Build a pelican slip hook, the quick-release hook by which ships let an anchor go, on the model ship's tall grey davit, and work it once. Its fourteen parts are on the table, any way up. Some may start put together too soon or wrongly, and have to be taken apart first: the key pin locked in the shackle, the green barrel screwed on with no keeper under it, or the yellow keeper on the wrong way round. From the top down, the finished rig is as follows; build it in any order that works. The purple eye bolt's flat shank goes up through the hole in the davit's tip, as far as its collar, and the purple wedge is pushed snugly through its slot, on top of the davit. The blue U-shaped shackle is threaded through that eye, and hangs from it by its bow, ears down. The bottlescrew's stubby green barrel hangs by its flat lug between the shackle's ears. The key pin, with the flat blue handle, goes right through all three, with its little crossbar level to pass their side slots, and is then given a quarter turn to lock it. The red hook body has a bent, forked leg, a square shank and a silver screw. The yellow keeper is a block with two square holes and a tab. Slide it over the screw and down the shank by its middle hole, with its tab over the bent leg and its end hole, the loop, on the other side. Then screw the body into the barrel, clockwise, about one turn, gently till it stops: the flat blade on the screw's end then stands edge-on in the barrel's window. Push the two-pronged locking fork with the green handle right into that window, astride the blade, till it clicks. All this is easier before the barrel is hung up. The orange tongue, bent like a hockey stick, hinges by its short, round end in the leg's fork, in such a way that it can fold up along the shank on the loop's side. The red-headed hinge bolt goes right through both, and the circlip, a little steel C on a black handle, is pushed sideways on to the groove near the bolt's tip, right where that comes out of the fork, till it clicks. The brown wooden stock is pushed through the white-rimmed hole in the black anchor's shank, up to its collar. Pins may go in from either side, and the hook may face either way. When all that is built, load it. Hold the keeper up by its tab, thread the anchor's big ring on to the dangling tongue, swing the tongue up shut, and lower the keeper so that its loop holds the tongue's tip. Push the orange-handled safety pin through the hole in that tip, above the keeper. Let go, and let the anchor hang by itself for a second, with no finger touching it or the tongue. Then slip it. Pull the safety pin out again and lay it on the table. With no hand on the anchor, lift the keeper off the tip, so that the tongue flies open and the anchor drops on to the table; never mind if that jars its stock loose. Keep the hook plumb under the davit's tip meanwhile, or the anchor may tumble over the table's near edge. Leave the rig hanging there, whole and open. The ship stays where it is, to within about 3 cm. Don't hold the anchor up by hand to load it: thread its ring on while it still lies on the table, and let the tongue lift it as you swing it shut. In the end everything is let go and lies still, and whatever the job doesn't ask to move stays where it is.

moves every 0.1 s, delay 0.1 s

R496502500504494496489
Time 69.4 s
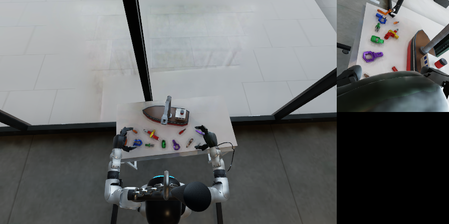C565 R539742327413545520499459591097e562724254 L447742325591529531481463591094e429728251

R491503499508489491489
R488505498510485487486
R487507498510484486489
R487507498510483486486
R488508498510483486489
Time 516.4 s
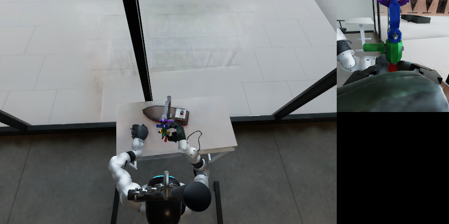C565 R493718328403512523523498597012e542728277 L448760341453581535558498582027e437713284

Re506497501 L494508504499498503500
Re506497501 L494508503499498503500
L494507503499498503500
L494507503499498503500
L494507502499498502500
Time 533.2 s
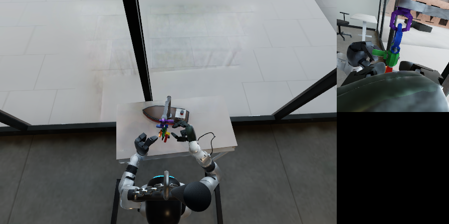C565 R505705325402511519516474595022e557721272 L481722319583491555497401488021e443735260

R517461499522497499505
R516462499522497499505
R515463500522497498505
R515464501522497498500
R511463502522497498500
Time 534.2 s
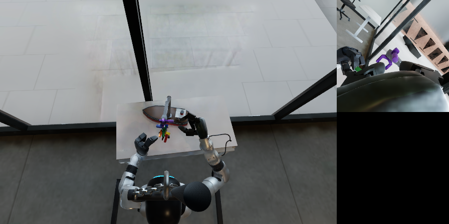C565 R510680325401507512504430571023e562715272 L481722319583491555497401488021e443735260

R493498503502501499500
R494498504
R493498503502501500500
R494498503
R497499503
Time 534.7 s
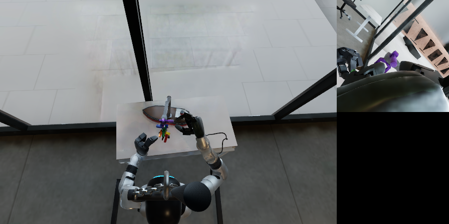C565 R507680325401507511503428570023e561714275 L481722319583491555497401488021e443735260

R500499503
R501499502
R502498502
R502498502
R502498502
R502498502
R501499502
hold
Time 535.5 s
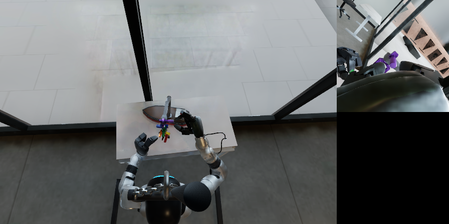C565 R507680325401507512504428569023e560714275 L481722319583491555497401488021e443735260

hold
hold
hold
R495500500
R491501501
R491502501
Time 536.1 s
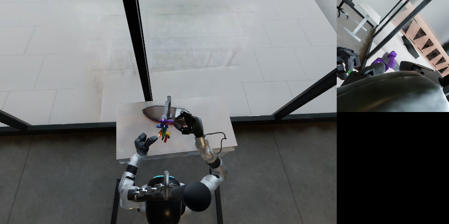C565 R506679326401506513504428569023e560714276 L481722319583491555497401488021e443735260

R492503500
R492502500
R490502500
R492501500
R493502500
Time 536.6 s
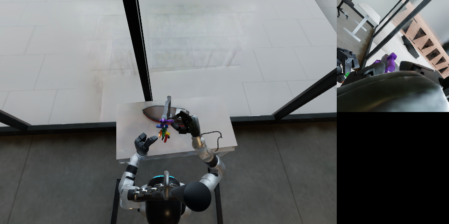C565 R502680327401507513504428569023e558714278 L481722319583491555497401488021e443735260

R494502499
R495501499501500499495
R497501499501500499495
R498500499501499499488
R498500499500499500490
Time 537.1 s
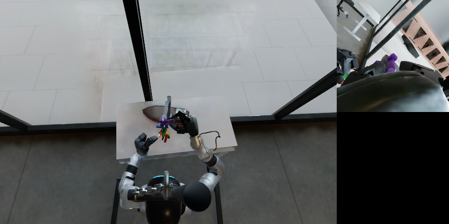C565 R501680327401507514504428569022e557714279 L481722319583491555497401488021e443735260

R498500499500499500481
R499501499500499500485
R500499499501500500493
R500499499501500500493
R500500499500500500493
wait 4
R497500501500498500493
R494500502500495500493
